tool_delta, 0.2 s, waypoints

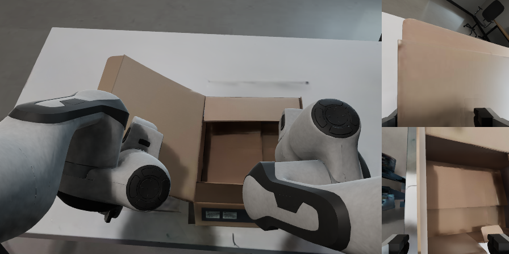R 179 729 500, -8 95 30, 8 -29 95, 77. L -153 737 540, -31 68 67, 38 -55 74, 58. Camera 926, 0 76 65, 100 1 0

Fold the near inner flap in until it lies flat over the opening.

R503518512502506501501 L502507494497501499501
